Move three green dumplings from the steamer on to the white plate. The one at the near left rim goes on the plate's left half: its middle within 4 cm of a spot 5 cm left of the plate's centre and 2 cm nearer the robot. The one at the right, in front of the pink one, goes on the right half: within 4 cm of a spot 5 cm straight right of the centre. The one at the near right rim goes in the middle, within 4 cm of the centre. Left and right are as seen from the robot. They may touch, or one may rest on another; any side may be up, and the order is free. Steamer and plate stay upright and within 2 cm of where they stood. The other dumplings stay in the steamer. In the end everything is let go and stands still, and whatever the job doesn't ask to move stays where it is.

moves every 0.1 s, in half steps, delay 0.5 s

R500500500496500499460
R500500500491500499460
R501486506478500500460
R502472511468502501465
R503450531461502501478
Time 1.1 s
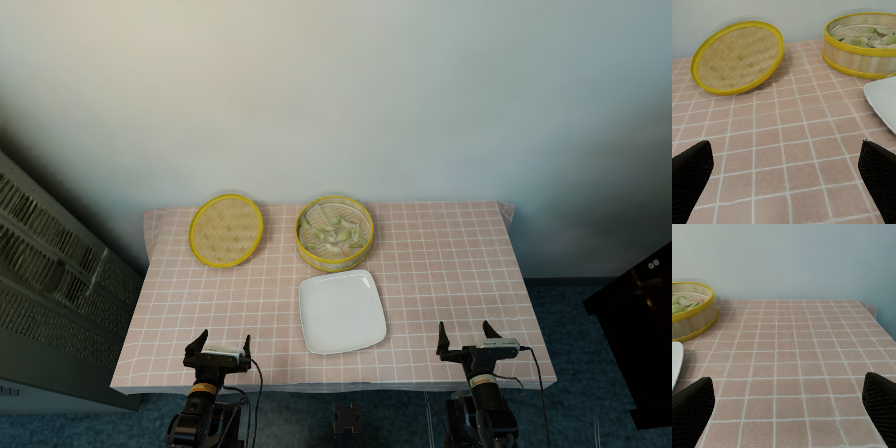C556 R574714321500528596600498501100 L429718316504538593599511492100

R505438547455502499493
R498432573454496494500
R488432590453490491500
R483450592462488489500
R477468586469486489500
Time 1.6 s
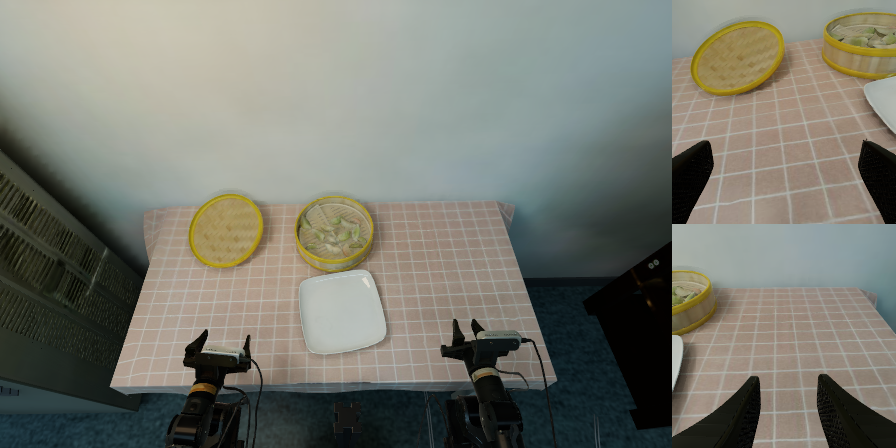C556 R574710322500542591600500500031 L429718316504538593599511492100

R474480579473484487500
R484488554481490490500
R479492553483488489500
R474500562482486488500
R468496574481484485500
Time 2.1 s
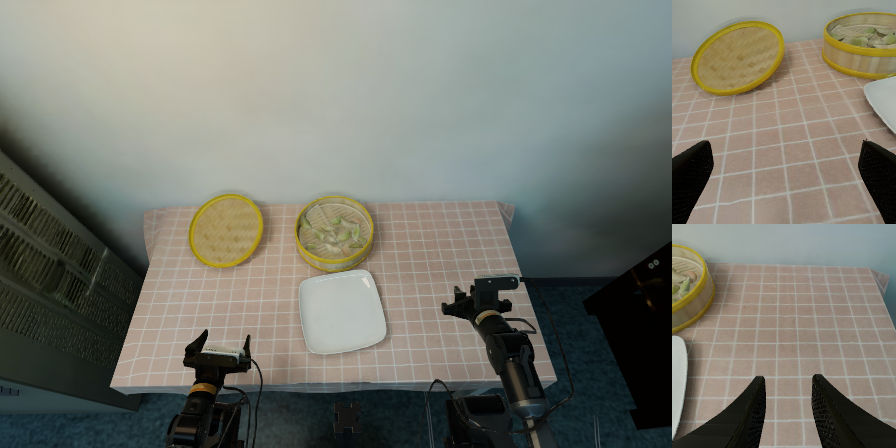C556 R572696339499566575600496505031 L429718316504538593599511492100

R477500557486488488500
R472508553486488488500
R466508559486486486500
R456512570484484485500
R469510551487488487500
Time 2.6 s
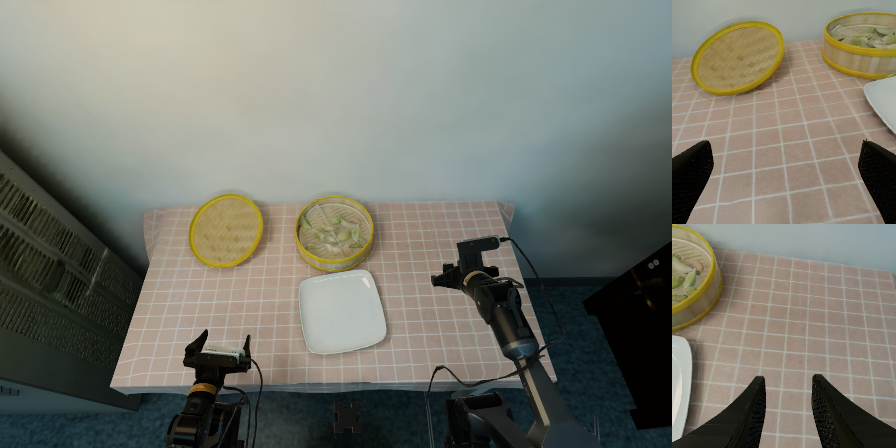C556 R566694353497576565599491515031 L429718316504538593599511492100

R466516547489488488500
R460520553488486485500
R450526561488484485500
R463522545490488486500
R462524540490488486500
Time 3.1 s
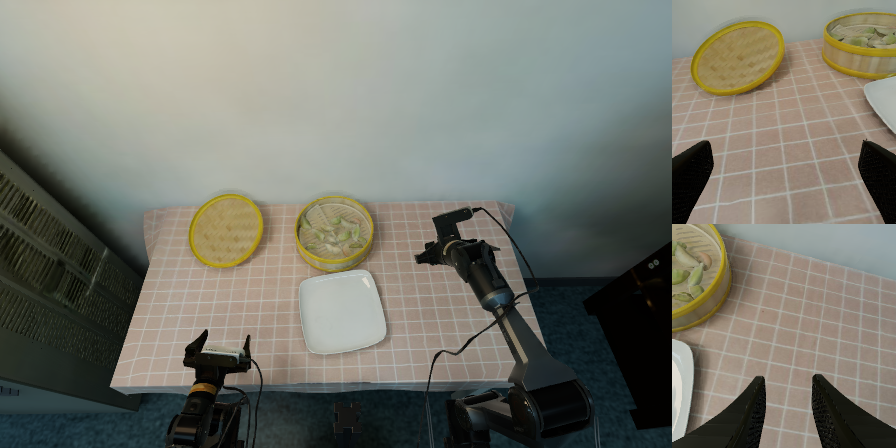C556 R559695366497582557596487524031 L429718316504538593599511492100

R457528543490486486500
R447534551491484485500
R461528537492488487500
R457532532492488487500
R452536533493486486500
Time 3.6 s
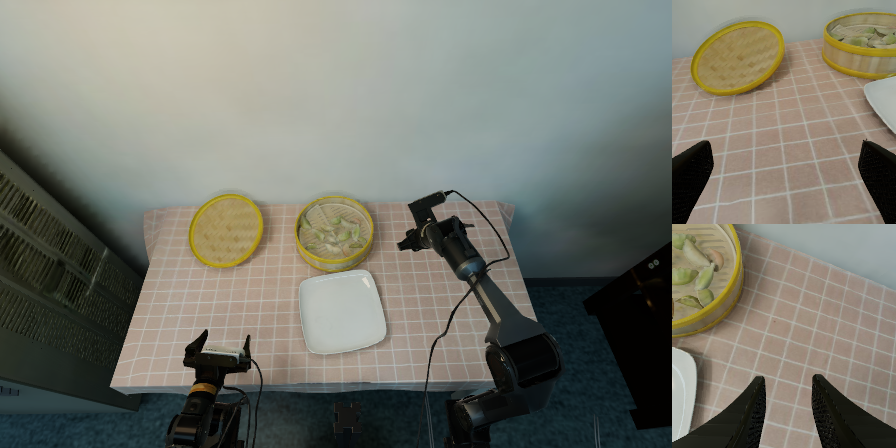C556 R550699376499586551593482532031 L429718316504538593599511492100

R443542539492484483500
R455534528493488486500
R456538523493488486500
R451542523493488486500
R445546526493486486500
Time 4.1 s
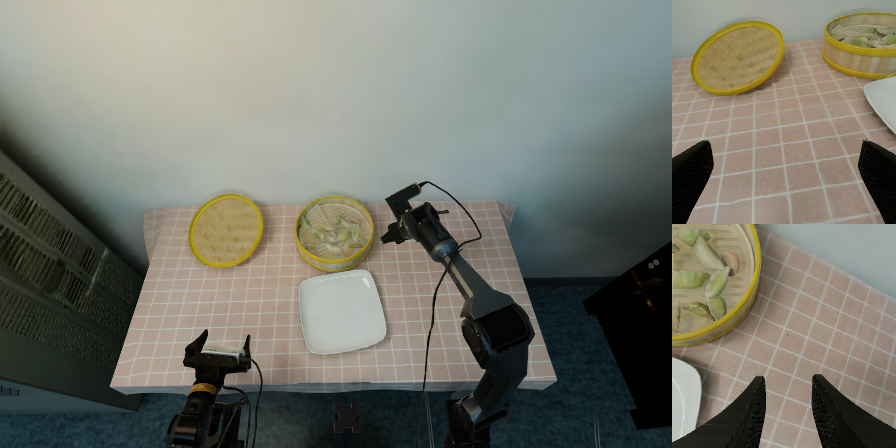C556 R540705384501589547588478541031 L429718316504538593599511492100

R456538516494488487500
R463536512496488488500
R467532510498490489500
R470528509498492489500
R474526507497492491500
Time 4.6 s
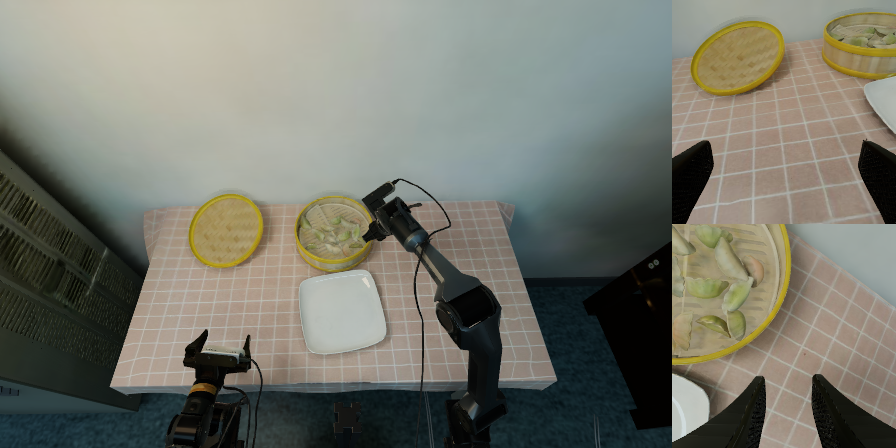C556 R528714391504590542583473550031 L429718316504538593599511492100

R480522506497494491500
R484518506498494492500
R491512503499496494500
R492510502499496494500
R492510502499496494500
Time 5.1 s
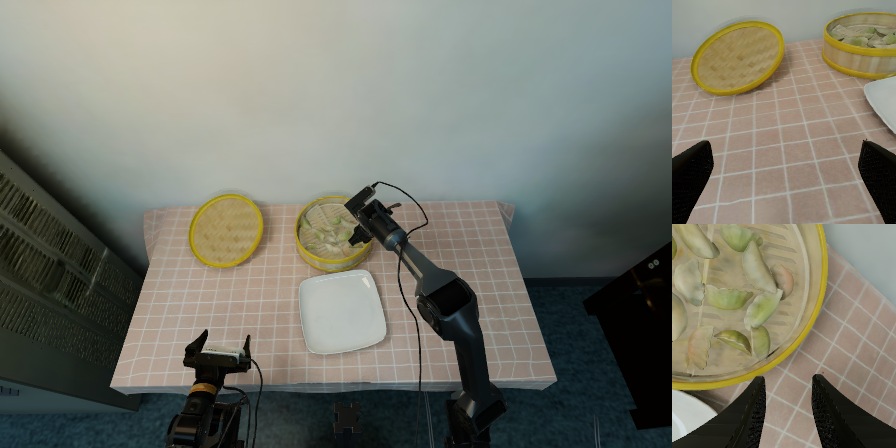C556 R521721393506591541578470555031 L429718316504538593599511492100

R490512501499494494500
R490514501497494493500
R492512502497496493500
R496508502499498494500
R500506500
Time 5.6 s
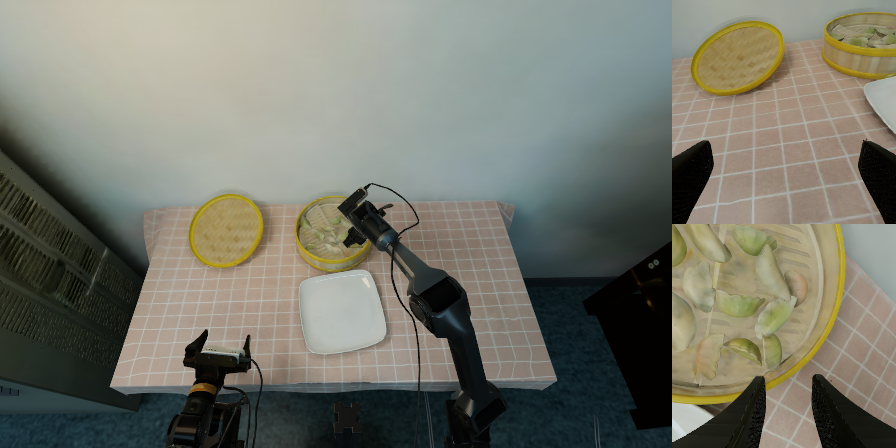C556 R518723393507591540576469557031 L429718316504538593599511492100

hold
hold
hold
hold
R502514501498496496500
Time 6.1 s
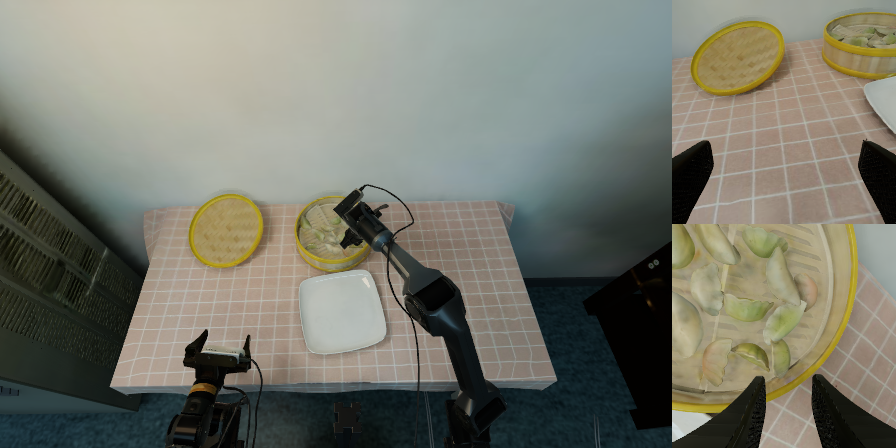C556 R516725394508592539575469559031 L429718316504538593599511492100

R502524501498494496500
R501540506495492497500
R503554509493490496500
R501556513495492497500
R503552517
R506530513
R507524514
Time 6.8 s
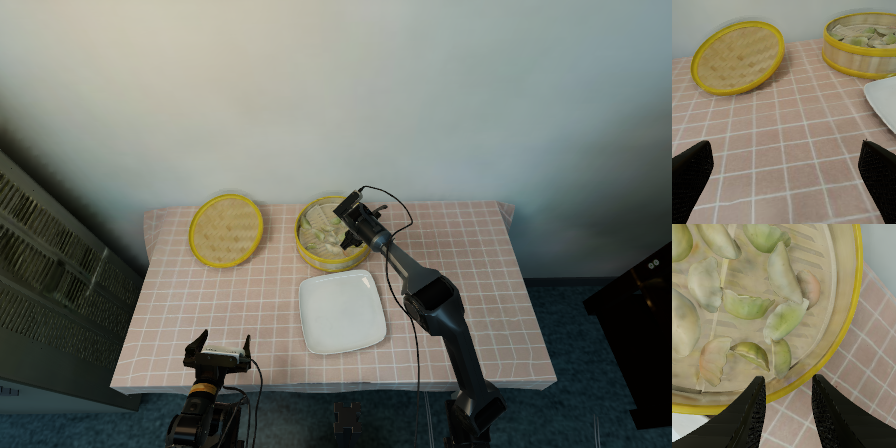C556 R516728394509592538573468561031 L429718316504538593599511492100

R507522514
R507526514
R505522511
R505520511
R507526512
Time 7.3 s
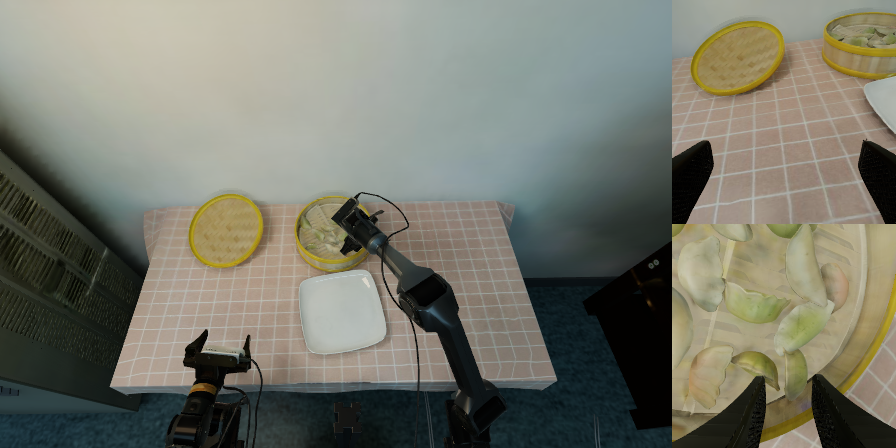C556 R516736395510593536569467564031 L429718316504538593599511492100

R508530513
R508536513
R509540511
R512540508
R513540502494500498500
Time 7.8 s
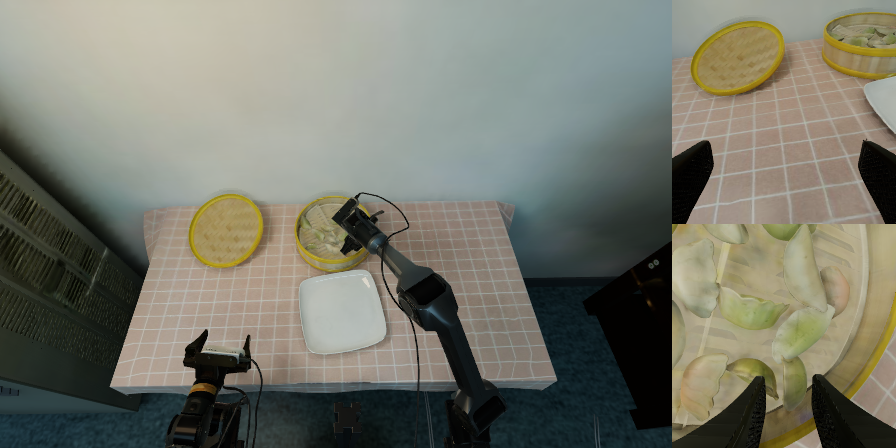C556 R516738396509592537570467564031 L429718316504538593599511492100

R515540495492502497500
R514540493491502496500
R514540493491502496495
R514540493491502496495
R515536491492502494492
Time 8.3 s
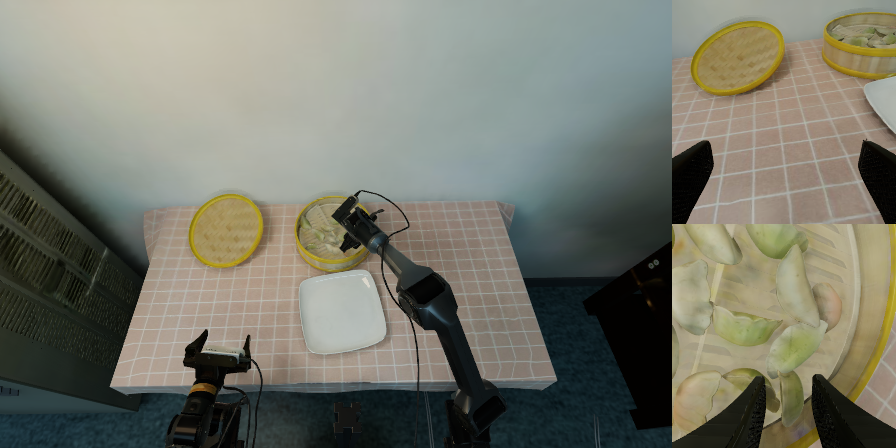C556 R515738399507591540570467563031 L429718316504538593599511492100

R514536490492502494492
R514534490491502496492
R514532490491502496492
R512528489492502497493
R512526489492502494494
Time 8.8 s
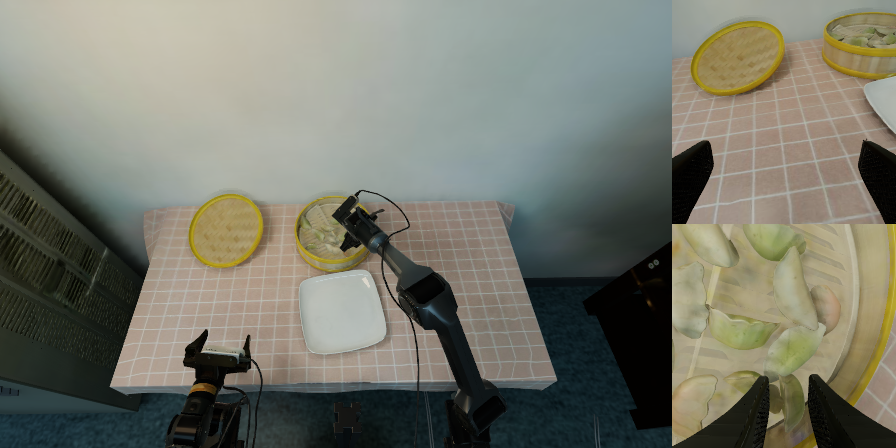C556 R515738400506591541570467563023 L429718316504538593599511492100

R512526489493502496495
R512524489492502497495
R511518491493502496500
R511516491495502497500
R511516491495502497500
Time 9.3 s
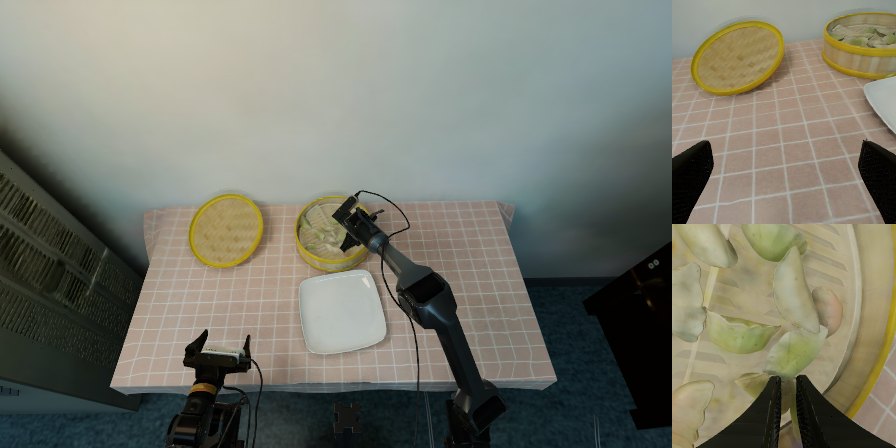C556 R515739400506591541570467563007 L429718316504538593599511492100

R511516491495502497500
R511516491493502496500
R511516491493502496500
R511516491494502498500
R511516491494502498500
R511516491493502496500
R511516491493502496500
R511516491495502497500
R511516491495502497500
R508506491494502498500
R507494493492502497500
R504470491493502496528
R501448488495502497528
R495432471497500501518
R488418456
R485416464506498506500
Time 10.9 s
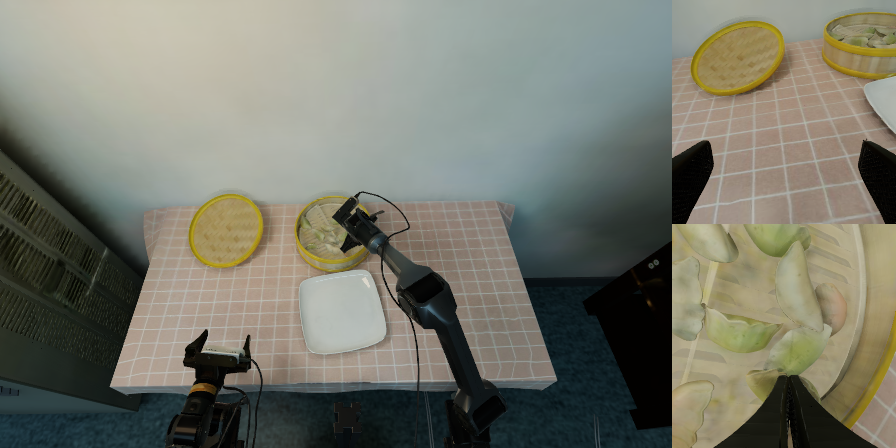C556 R515740400507591540570467564000 L429718316504538593599511492100

R482420473509498508500
R482436488509500508500
R483452496510500507500
R486458500508500506500
R484458502509500508500
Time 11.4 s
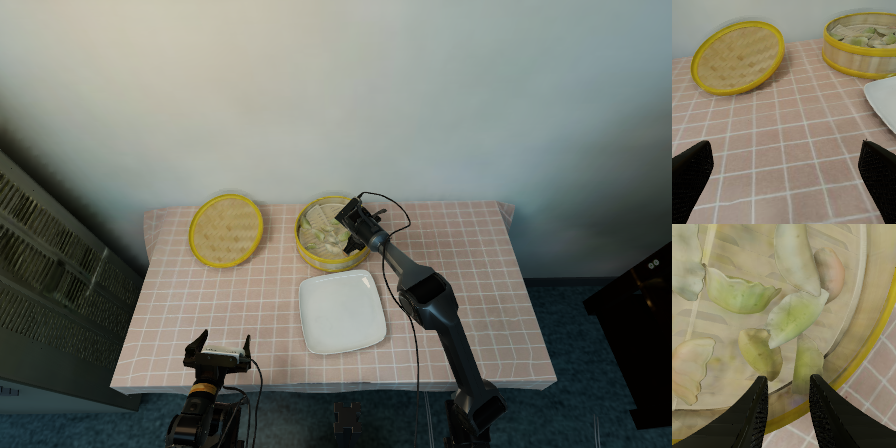C556 R518735393512594533569468565027 L429718316504538593599511492100

R488458504510500507500
R487458506510500507500
R487464506508500506500
R489476505507500504500
R495486504
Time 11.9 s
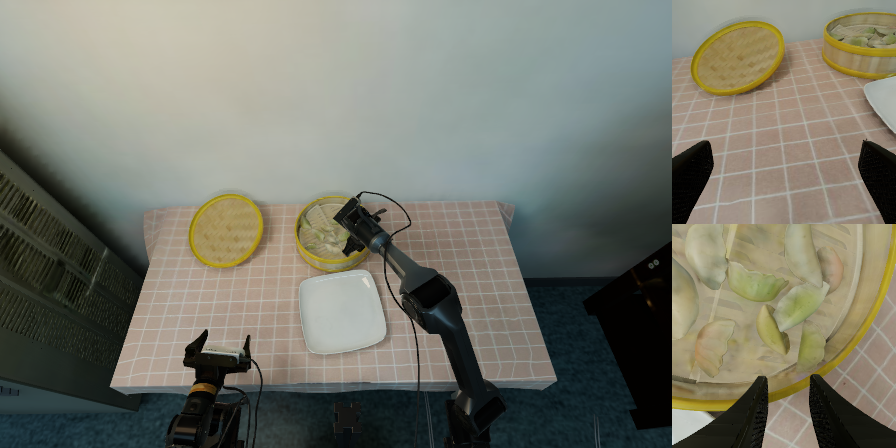C556 R518732391512594533569468565027 L429718316504538593599511492100

R498492503
R499496504
hold
hold
R501504506502496497500
